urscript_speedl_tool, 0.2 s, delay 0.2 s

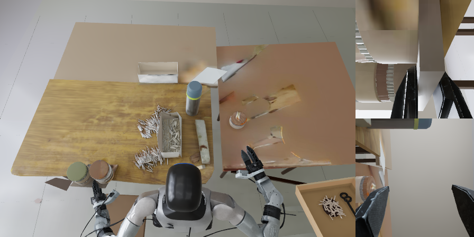R 298 915 324, -41 -11 91, 4 -99 -10, 69. L -384 1055 212, -34 -1 94, 0 100 1, 12. Camera 1093, 0 89 47, 100 0 0

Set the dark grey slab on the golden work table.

speedl(in_tool([-0.037, -0.010, -0.036, -0.01, -0.18, 0.00]), a=5) # right
rq_move(24) # right
speedl(in_tool([-0.002, -0.002, -0.013, 0.00, -0.02, 0.00]), a=5) # left
rq_move(218) # left
